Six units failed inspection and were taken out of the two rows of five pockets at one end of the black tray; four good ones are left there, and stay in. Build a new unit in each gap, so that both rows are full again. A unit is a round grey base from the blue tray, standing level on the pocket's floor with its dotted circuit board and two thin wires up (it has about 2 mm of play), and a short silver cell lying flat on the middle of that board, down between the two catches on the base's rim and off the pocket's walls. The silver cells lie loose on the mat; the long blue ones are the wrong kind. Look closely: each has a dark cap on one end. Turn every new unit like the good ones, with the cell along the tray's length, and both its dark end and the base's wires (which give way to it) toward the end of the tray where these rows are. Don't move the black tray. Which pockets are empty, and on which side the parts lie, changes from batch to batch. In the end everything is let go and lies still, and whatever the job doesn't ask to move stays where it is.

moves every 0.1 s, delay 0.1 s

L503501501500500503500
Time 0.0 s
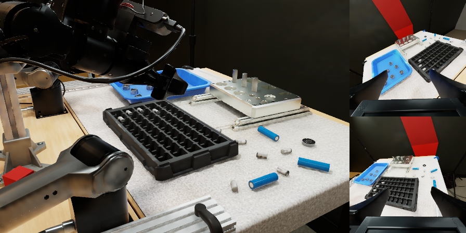C524 R495538383562544565567514427100 L439539482590544503495517402100

L506501502501500505500
L514503506502499512490
L521503509503499518490
L530508515504499525484
L536514519504498530488
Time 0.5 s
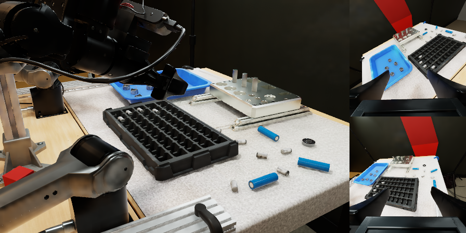C524 R495538383562544565567514427100 L445542484579561504491518402085

L540523522503499532483
L541530523502500533488
L539540525501501533484
L536546526500502533489
L530555525499502533484
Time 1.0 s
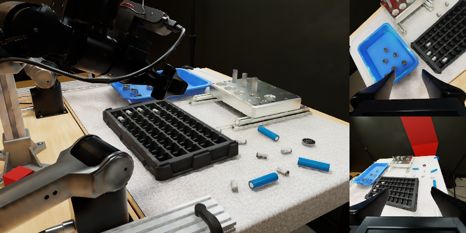C524 R495538383562544565567514427100 L462557493540591506483514402059

L525561524497503532489
L517561520497503526489
L511558516497502520494
L506542511498502512500
L506527508499501506500
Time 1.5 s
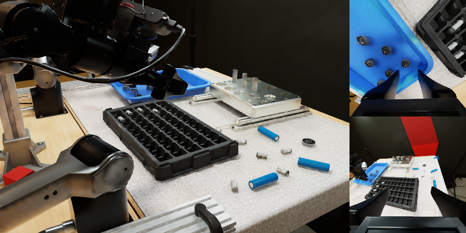C524 R495538383562544565567514427100 L467583500502600500477501403043

L506512505
L505504503
L504501503
L504500503
L503500503
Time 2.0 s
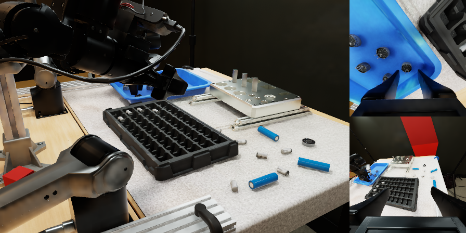C524 R495538383562544565567514427100 L468586500500600500476500403043

L503500503
L503500502
L502500501
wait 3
L500504501
L501509502
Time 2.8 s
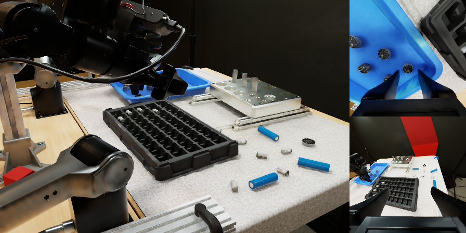C524 R495538383562544565567514427100 L468586501501600500476500403043

L500513502
L499515500
L496513499
L495510498
L495507498
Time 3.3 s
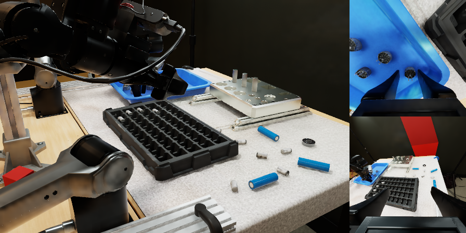C524 R495538383562544565567514427100 L470589502502600501476501403043

L495505498
L494504498
L494504498
L494504498
L496503499
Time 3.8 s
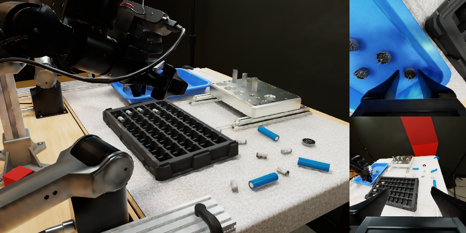C524 R495538383562544565567514427100 L469590502501600500476501403043

L498502499
hold
hold
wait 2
L500500500500500500477
L500500500500500500477
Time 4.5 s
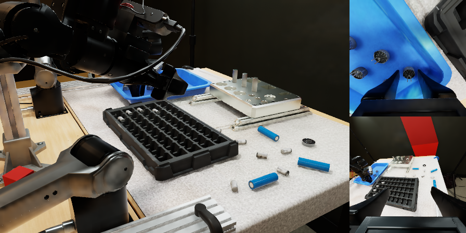C524 R495538383562544565567514427100 L469591501501600500476500403032

L500500500500500500489
L500500500500500500494
L500500500500500500494
L500500500500500500494
R502499501500502503500 L500490500500500500504
R505498502500503505500 L500481500
R513496505500508513491 L500470497500501500500
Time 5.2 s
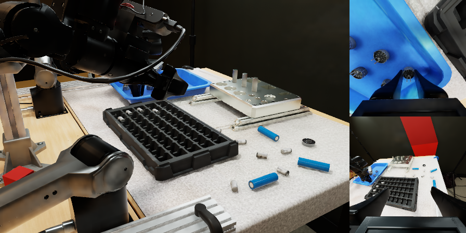C524 R496539383562546564566514426100 L468590501499600500476500403027

R519491508500513519490 L503460495501502499500
R530490511501519525485 L504465487501507498500
R538492513500524529490 L503474478500511498500
R546498514500527531485 L503484467500517499500
R551503515500530531489 L504489461500520499500
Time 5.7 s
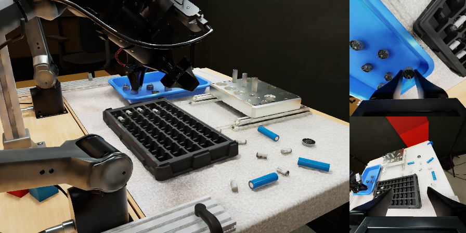C524 R507537388555568549537533413076 L468581496499600500467500406027

R555511513499532530485 L506491456500522498500
R558518512499533529490 L508492455500523498500
R560527508498534528485 L509493454500524498500
R561534505497535527489 L510494453499524498500
R560545501496536526485 L509494453499523499500
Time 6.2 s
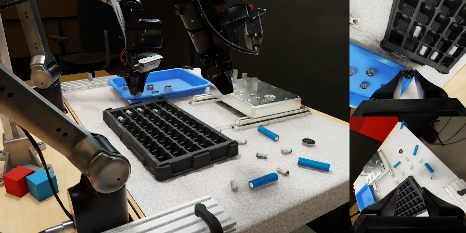C524 R531547393535590525479533408051 L471580478500600501438501422027

R559552497495537525489 L507495452499523499500
R554560492494536524486 L502497453499522499500
R550566488494536522490 L498499454499522500500
R538566486494530518490 L496503462499518500500
R529562487494525514494 L496506468499515499500
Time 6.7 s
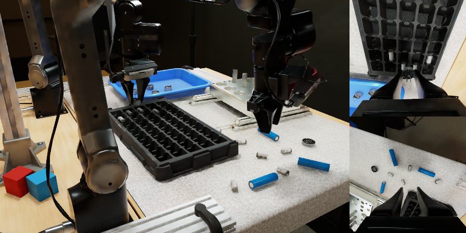C524 R551574391507600506430509430029 L471580460500600501417501444027

R519544491496516508500 L498506478498510499500
R515528495497509503500 L498507486499506499500
R511512497498505499500 L498505492499503500500
R509503498499502498500 L498503494
R508500498 L499500496
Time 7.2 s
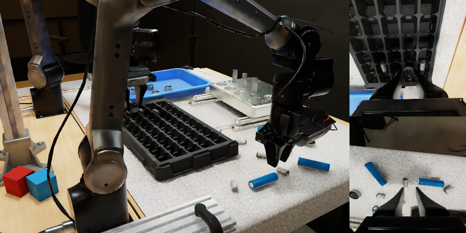C524 R554586389499600502420500439027 L470583456501600501413502451027

R507500498 L499500496
R506500498 L499500496
R506500499 L499500496
R505499499 L499500497
R504499499 L499499498
R502500499
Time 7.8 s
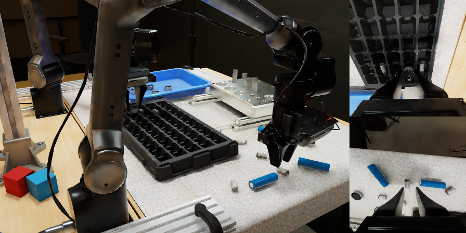C524 R555586389500600501420501440027 L470583455501600501413502452027

hold
hold
hold
hold
R501502500 L500502499
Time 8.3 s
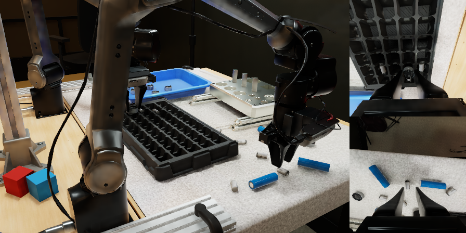C524 R556586389500600501420501440027 L470583455501600500412501452027

R503504500 L500505499
R505508500 L500507499
R506509500 L500509500
R505510500 L500509500
R504510500 L500508500
R502508500 L500506500
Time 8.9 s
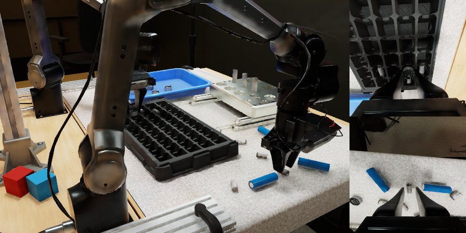C524 R558590389500600501420501440027 L470585454501600500412501452027

R500506500 L500505500
R499504499 L500503500
R497503499 L500502500
R497503499
R497503499
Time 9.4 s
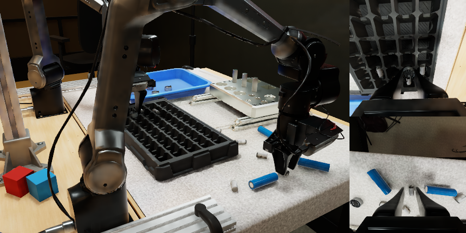C524 R558591389501600501420502440027 L470586454501600500412501452027

R497502499
R497502499
R497502499
R498501499
hold
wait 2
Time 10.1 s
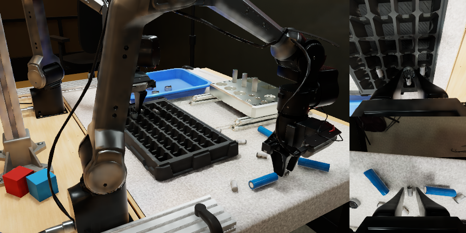C524 R558592389500600501420501440027 L470586454501600500412501452027

R500500500500500500481 L500500500500500500514
R500500500500500500481 L500500500500500500509
R500500500500500500492
hold
hold
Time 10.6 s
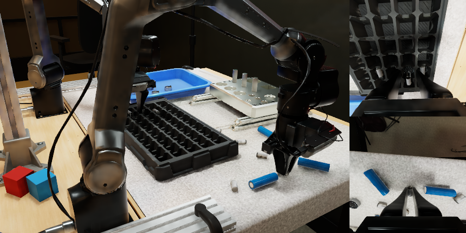C524 R558592388500600501420501440011 L470586454501600500412501452036

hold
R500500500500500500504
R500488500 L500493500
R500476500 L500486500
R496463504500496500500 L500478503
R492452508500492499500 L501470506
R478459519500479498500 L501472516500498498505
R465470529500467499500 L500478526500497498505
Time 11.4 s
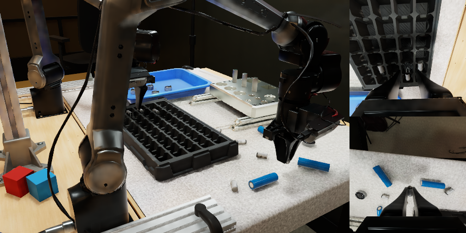C524 R555581390500600501424500435011 L469581456500600501412500452038

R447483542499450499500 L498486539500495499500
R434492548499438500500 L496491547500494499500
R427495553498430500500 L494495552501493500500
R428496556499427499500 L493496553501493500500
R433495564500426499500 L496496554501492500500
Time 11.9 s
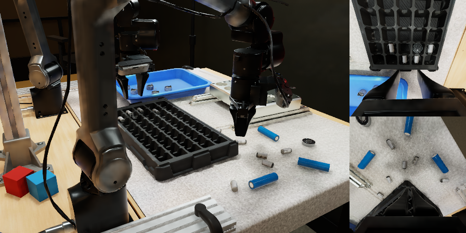C524 R531577409499600500499500400005 L468578473500600500417501444040

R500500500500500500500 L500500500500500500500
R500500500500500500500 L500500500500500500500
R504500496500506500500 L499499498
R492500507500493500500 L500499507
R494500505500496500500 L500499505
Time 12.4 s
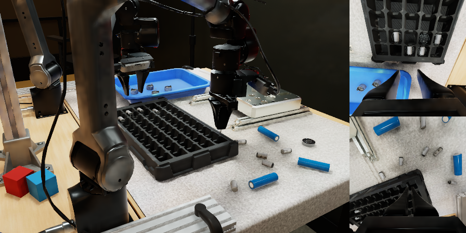C524 R526577414499600499519499402005 L468578477500600500418500443040

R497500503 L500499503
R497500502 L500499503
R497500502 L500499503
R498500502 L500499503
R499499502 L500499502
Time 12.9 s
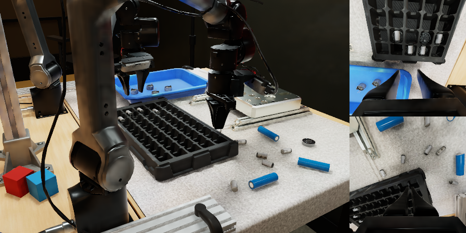C524 R525578414499600499520499402005 L468578477500600500418500443040

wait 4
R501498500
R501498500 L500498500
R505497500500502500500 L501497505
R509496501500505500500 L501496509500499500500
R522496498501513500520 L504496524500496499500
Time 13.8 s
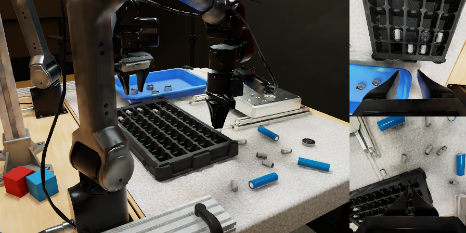C524 R526577415500600500520500402005 L468578479500600500418500442040

R533498494500520501520 L507496537501494499500
R542500484500530501510 L506497554501491499500
R546500476500535501500 L503498566501490499500
R543503469501538501500 L494502571501490500500
R538506464501538501500 L486505570501491500500
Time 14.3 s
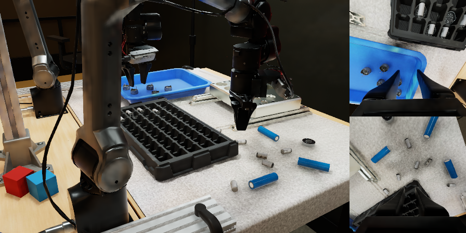C524 R542576410501600501482501402025 L468577501501600500427501431040

R528515467501532502500 L483513556501493500500
R521521472501527501500 L484519544502495499500
R513523482501518501500 L490520527501497499500
R506523488501511501500 L493521515
R502516494500506501500 L497514507
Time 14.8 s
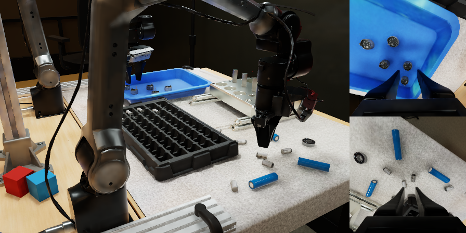C524 R550583400501600501450502413025 L462583518501600501433501426040

R501510496500503501500 L499508503
R500505497 L500505501
R500504497 L500504500
R499504497 L500504500
R499504497 L499503500
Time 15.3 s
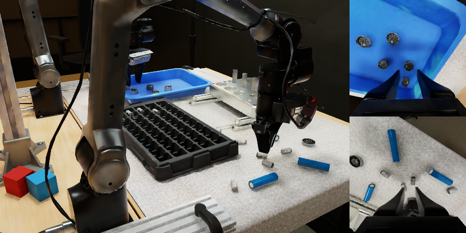C524 R550584399502600501449502414025 L462584519501600501433501426040

R499504497 L499502500
R500503498
hold
hold
hold
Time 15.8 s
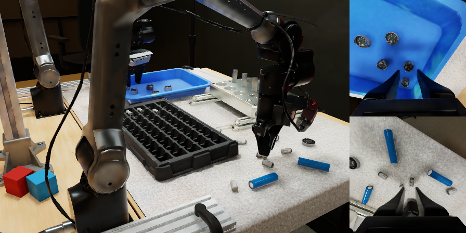C524 R550585398501600501448501415025 L462585519501600501433501426040

hold
R501502498500501500500 L502505498
R503504496500502500500 L504510496
R504508494500503500500 L504514496
R504511492500503500500 L504515496
R503512494 L503511496
R502513497 L503507497
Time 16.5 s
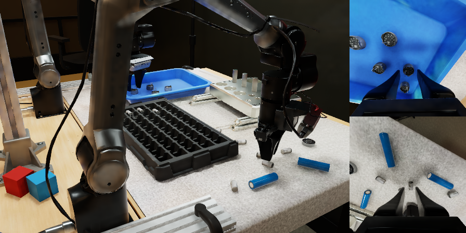C524 R552588396501600501445501416025 L462590518501600500433501426040

R501510499 L502503498
R500507500 L502501498
R500503500 L502500498
L502500498
L502500498
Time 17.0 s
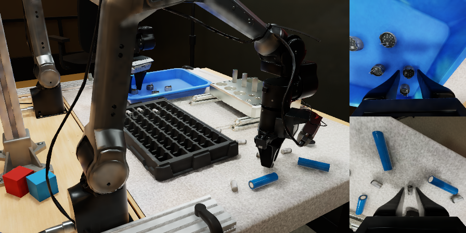C524 R552591396501600501445501417025 L463591518501600500433501426040

hold
hold
hold
hold
hold
R500500500500500500482 L500499500501500500480
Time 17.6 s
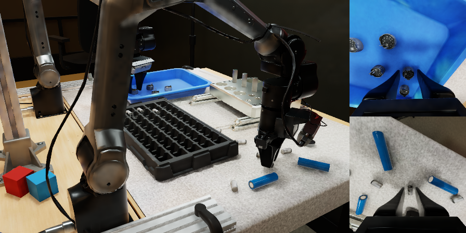C524 R552591396501600501445501417025 L463591518501600500433501426040

R500500500500501500482 L500499500501500500480
R500500500500501500493 L500499501501500500489
L499500501500500500494
L499500501500500500494
L500499501500500500494
R500489500500500500504 L500489500500500500504
R500477500 L500479500
R496464503500496500500 L500467500500497500500
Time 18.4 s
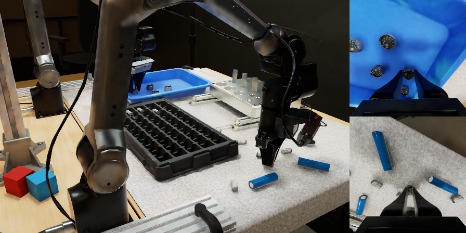C524 R552590396500600501444501417011 L463590517500600501433501426027

R493453506500492499500 L500458499500495499500
R480458516501480499500 L499465495500489499500
R467468525500469499500 L497475492500483500500
R450480537500454499500 L495486488499475500500
R438489543499444499500 L493492486499470500500
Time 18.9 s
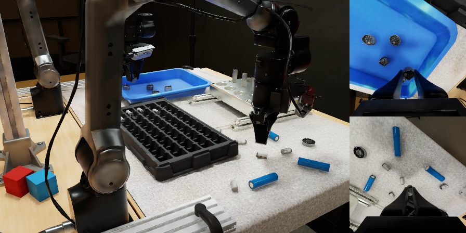C524 R544577403501600501469501405011 L462579516500600500447500415027

R432494547499436500500 L490495483499467500500
R432494549499434499500 L485498479499465501500
R436494556500433499500 L483499478499465501500
R439493562500433499500 L483498479499465501500
R440493569500432498500 L487498482499465501500
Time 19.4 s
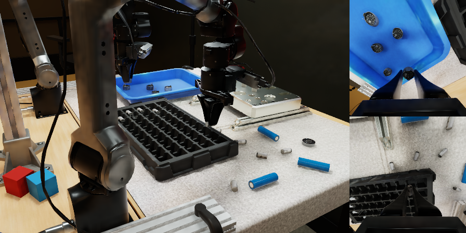C524 R517577425499600500556501417011 L458578508499600501492500400027

R438494573500433498500 L490498483499465501500
R432495566500434498500 L494498485499466501500
R428495558500435498500 L497498486499467501500
R426497541500438498500 L499498489500472501500
R426498527500440498500 L499497491500477500500
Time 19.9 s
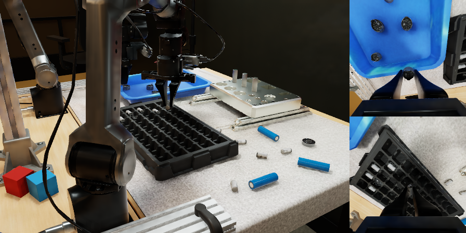C524 R490577452500600501600500495011 L456578503498600500538501407027

R438502513500450498500 L499497494500485500500
R450506506500459498500 L498497496500491500500
R469506503500473499500 L498498497500496501500
R483506502501483499500 L498498498
R492504501501491499500 L498498498
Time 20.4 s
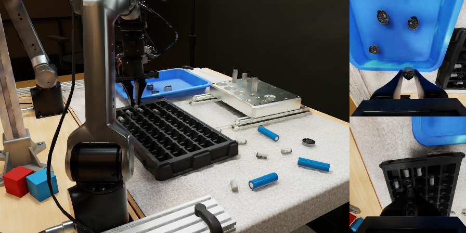C524 R471579455500600501589500546011 L456578501498600500550501414027

R496502501501495499500 L499498498
R497500501500497499500 L499498499
R497499501 L500498499
R497499501
R498498501
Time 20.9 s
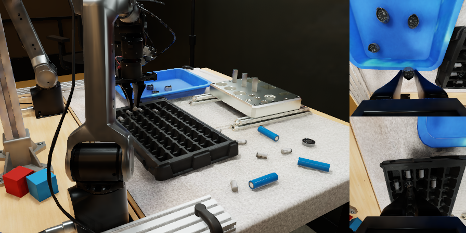C524 R470581455500600500588500548011 L455577501497600500550501414027

R499497501
R500497501
R500497501
R500498501
hold
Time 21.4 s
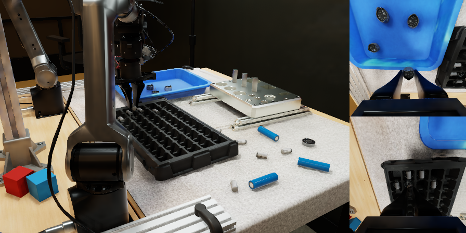C524 R470580455500600501587499549011 L455577501497600500550501414027

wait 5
R499503499
R499507497
R499511497
R499515497
R499514499
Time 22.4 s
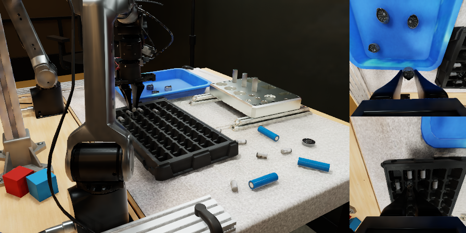C524 R470582454500600500587500550011 L456577501497600500550501414027

R500513500
R500511500
R500510499
R500507499
R500506499
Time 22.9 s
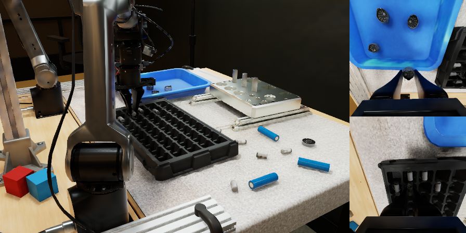C524 R469585454500600501587499550011 L456577501497600500550501414027

R500505499
R500505499
R500505499
R500504499
hold
